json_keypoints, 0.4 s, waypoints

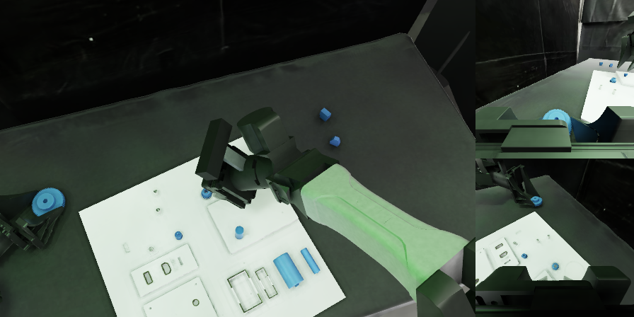R 427 -56 72, 40 62 -68, 85 -53 3, 34. L 522 281 23, 65 -75 -12, -76 -65 -2, 60. Camera 166 9 772, 40 -15 -90, -32 -95 1
{"right": {"points": [378.2, -130.5, 153.5, 403.7, -42.2, 71.7, 449.9, -70.8, 73.2]}, "left": {"points": [444.9, 371.0, 37.4, 491.8, 254.5, 22.0, 553.0, 306.6, 23.5]}}

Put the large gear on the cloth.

{"right": {"points": [377.5, -131.5, 155.1, 404.9, -43.8, 73.3, 450.9, -73.3, 75.3]}, "left": {"points": [447.1, 375.1, 26.5, 495.2, 259.5, 11.8, 553.6, 309.2, 12.0]}}
